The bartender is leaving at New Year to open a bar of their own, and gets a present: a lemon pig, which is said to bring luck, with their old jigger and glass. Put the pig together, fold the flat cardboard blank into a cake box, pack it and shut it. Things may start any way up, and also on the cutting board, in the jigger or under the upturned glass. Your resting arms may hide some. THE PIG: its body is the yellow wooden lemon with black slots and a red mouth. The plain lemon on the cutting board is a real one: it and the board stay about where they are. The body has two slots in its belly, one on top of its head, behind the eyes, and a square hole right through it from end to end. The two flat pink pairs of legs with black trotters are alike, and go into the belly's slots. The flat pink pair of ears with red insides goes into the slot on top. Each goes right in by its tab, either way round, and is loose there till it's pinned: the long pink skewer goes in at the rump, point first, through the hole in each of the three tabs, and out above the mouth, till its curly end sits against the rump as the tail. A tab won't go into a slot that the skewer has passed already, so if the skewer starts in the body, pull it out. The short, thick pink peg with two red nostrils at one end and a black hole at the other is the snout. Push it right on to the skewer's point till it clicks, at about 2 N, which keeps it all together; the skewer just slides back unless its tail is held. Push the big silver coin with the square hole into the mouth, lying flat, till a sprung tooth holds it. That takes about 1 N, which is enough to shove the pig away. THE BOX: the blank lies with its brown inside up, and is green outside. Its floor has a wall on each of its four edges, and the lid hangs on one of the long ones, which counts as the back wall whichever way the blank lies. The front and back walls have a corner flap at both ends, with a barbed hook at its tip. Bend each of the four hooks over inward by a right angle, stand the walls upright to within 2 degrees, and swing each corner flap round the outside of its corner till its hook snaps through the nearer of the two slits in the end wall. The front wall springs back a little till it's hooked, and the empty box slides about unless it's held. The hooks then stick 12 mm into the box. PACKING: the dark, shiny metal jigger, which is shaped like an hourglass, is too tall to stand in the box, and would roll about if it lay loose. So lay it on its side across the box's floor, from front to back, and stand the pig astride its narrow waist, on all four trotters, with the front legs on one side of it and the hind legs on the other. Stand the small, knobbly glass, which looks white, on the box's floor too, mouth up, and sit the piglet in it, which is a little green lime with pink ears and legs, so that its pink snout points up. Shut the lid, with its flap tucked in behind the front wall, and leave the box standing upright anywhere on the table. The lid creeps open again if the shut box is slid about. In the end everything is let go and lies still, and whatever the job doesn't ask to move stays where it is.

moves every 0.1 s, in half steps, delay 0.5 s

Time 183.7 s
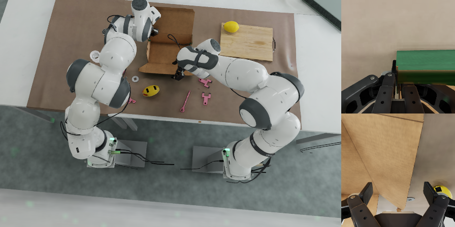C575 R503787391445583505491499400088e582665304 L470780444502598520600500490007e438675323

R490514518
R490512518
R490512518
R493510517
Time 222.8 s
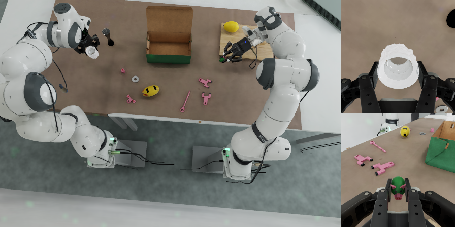C575 R576779404419539457453500588026e612687337 L389775416501600501588499547062e381661306

R501492496 L548424501498486499490
R501494498e511492491 L558432501498484499490
Re512496493 L569440501498482499490
R501504503 L587440501497480498490
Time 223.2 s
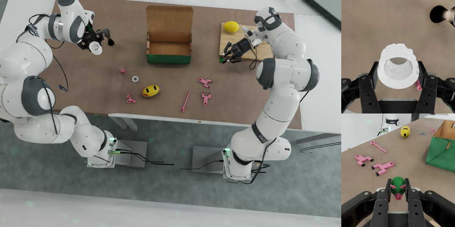C575 R576780403419538457453500588026e612687337 L397766417500600501586500552062e381661304

R502508501 L576450499497484498490
R502508501 L584460501497484498490
R500506500 L590470503497482498490
R500504500 L605474506494482498490
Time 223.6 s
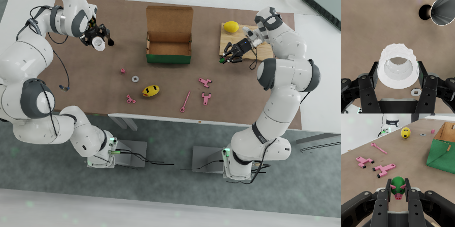C575 R576778403418538457454500589026e612686336 L404757418499600501583500556062e381661303

L588480506494484501490
L591484512493484503490
L596488512493484503490
L607488513494482501490
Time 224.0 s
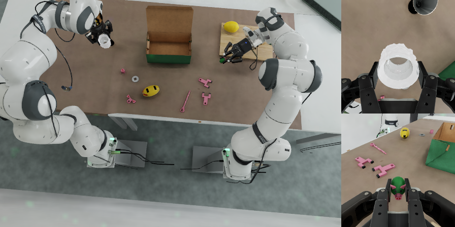C575 R576778403418538458454500589026e613685335 L414751418500600503579498561062e383661303

L590488510494484501490
L591490512494484501490
L597490510494484501490
L607488510494482501490
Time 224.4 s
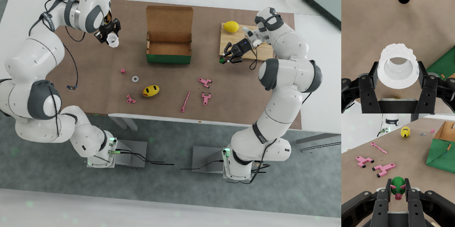C575 R576778403418539457454500589026e613685335 L426750419501600502575498566062e387660305

L591488509496486502490
L595490509496484502490
L601492508494484501490
L611490508494482501490
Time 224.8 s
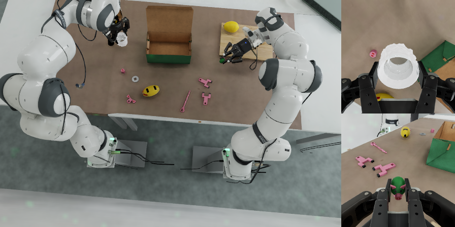C575 R576778403418539457454500589026e613685335 L437750420501600502571498570062e394660308

L592490507494486501490
L596492508495486504490
L602492507494484501490
L614492507494482501490
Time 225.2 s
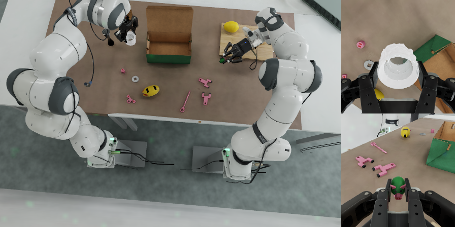C575 R576778403418539457454500589026e613685335 L449750421501600503567497574062e401661311

L596492505494484501490
Re510502500 L599494507496486502490
Re510502500 L605494506496484502490
L615494506494482501490
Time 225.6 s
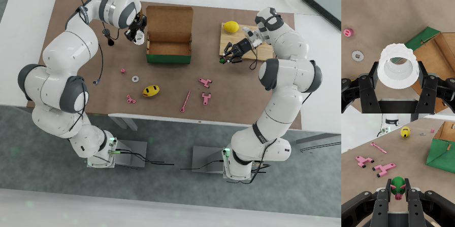C575 R576778403418539457454500589026e613685335 L461749422501600502563498577062e408662314

R502502504 L597494503494486501490
R502502504 L601498504496486502490
R501502503 L604502503496484502490
L614502503494482501490
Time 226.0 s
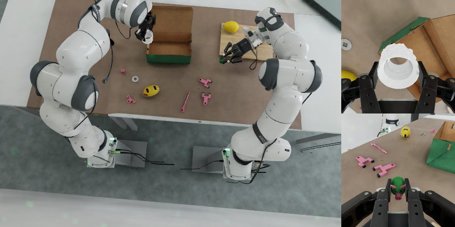C575 R576778402418539457454500589026e613685335 L472749424501600502559498581062e415664317

L599500500494486501490
L601508501496486502490
L604514503496486502490
L611518501494484501490
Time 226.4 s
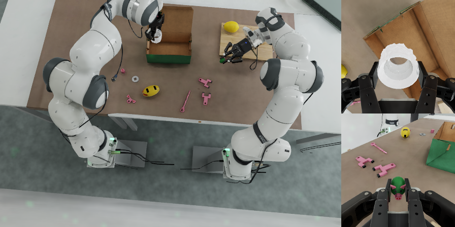C575 R576778403418539457454500589026e614685335 L484750425501600502554498584062e423667321

L598516499494486501490
L588520499496488502490
L578520500497490501490
L570518497496490499490
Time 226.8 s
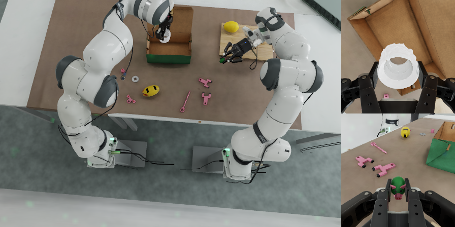C575 R576778403418539457454500589026e614685335 L496751426501600502549498587062e430672324

L562516494496490499490
L556512492496490499490
L550510491496492499490
L548508489494492498490
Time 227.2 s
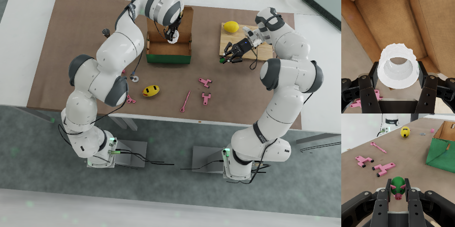C575 R576779403418539457454500589026e614686335 L506754427500600502544498590062e438677327

L546508490494494498490
L544508489494494498490
L544508489494494498490
L540506488494494498490
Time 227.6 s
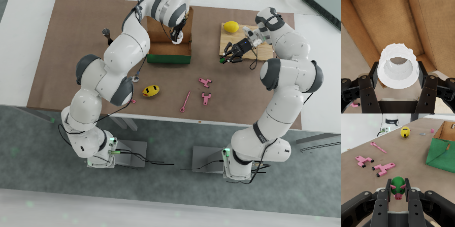C575 R576779403418539457454500589026e614686335 L512757428500600503541498591062e441681329

L535504488494494498490
L531502487496496499490
L528500488494496498490
L526500486494496498490
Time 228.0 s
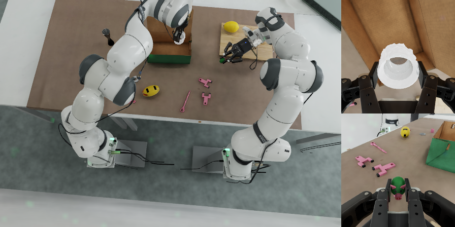C575 R576779403418539457454500589026e614686335 L515758429500600503540498592062e443683330

L526500486494496498490
L524500490
L518500495
L508500498
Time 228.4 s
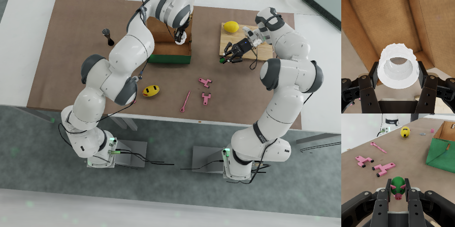C575 R576779403418539457454500589026e614686335 L516759429500600503539498592062e444684331

hold
hold
L496498499
L497498498
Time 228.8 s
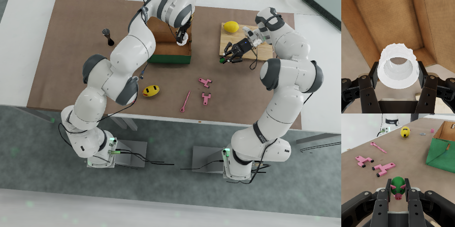C575 R576779403418539457454500589026e614686335 L519759427501600500538499593062e445685331

L498498496
L498498496
L498498496
L498498496
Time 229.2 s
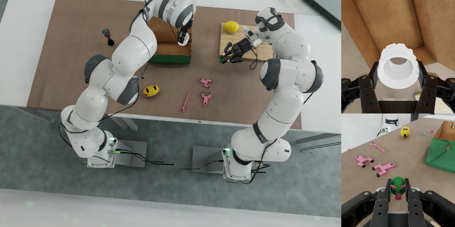C575 R576779403418539457454500589026e614686335 L520759427501600500537500593062e446686332

L498498496
L498498496
L498528496
L498558496497500501490
L499572497496500499490
L500592500
L501598506498502496490
L500594507
L499568509
L497556508499504497490
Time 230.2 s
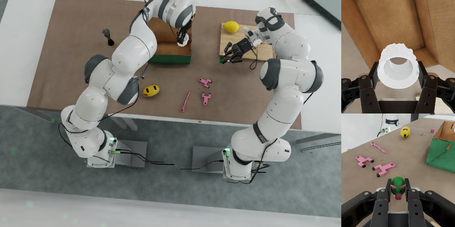C575 R576779403418539457454500589026e614686335 L519762427500600499537501593062e446687332

L500546507
L500544507
L500544507
L500540507499504497490
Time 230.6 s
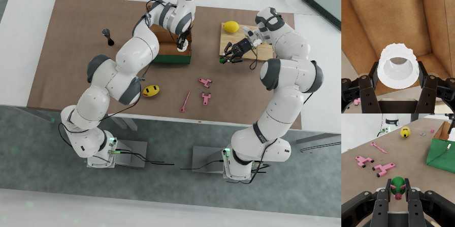C575 R576779403418539457454500589026e614686335 L519774426501600497536503593062e448689333

L500538507
L499534509501506496490
L499534509502506497490
L499534509502506497490
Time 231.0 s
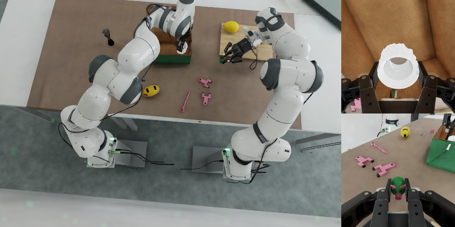C575 R576779403418539457454500589026e614686335 L519780426501600496536504593062e448690334

L500530507
L500524507
L500518507
L500516507
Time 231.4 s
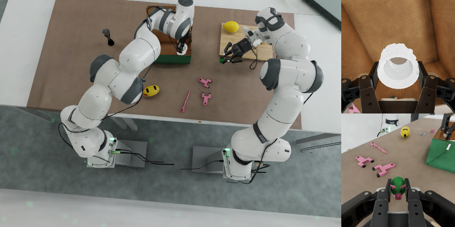C575 R576779403418539457454500589026e614686335 L519783426501600495536504593062e449691335

L500514507
L498514506
L498510503
L499504502
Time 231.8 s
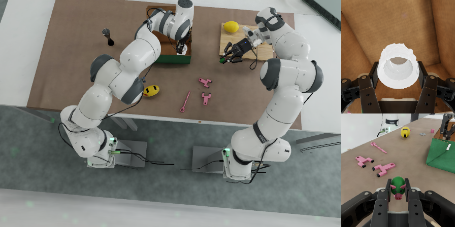C575 R576779403418539457454500589026e614686335 L519786426502600495536504593062e449692335

hold
hold
L500500500500498500514
L500500500500498500510
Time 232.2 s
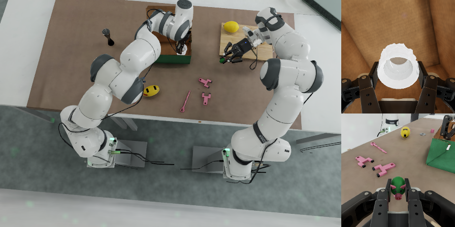C575 R576779403418539457454500589026e614686335 L519787427502600496538503593062e449692335

L500500500500498500510
L500500500500498500506
hold
hold
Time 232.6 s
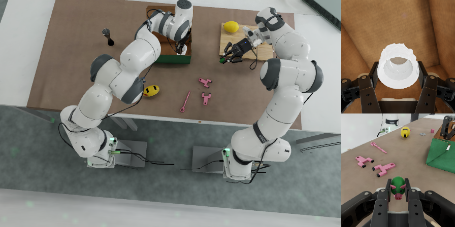C575 R576779403418539457454500589026e614686335 L519787427503600496538503592062e449692335

hold
hold
hold
hold
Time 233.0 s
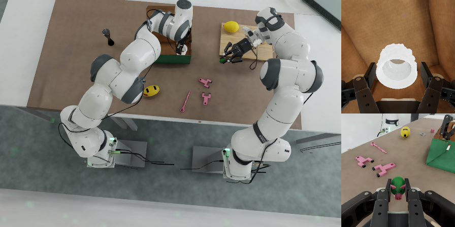C575 R576779403418539457454500589026e614686335 L519787427503600496538503592071e449692335

hold
L499470497
L499440497
L499416497
L498394499
L494384501
L491390503
L460414509502498501495
L430440510503494495495
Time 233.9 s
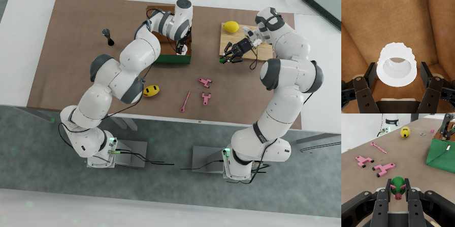C575 R576778403418539457454500589026e614685335 L520785427504600496537502593071e449691335

L403458511502492489495
L408472503501494491500
R493484503504502491490 L406474492500496486494
R488466504508502481490 L407472487500496483494
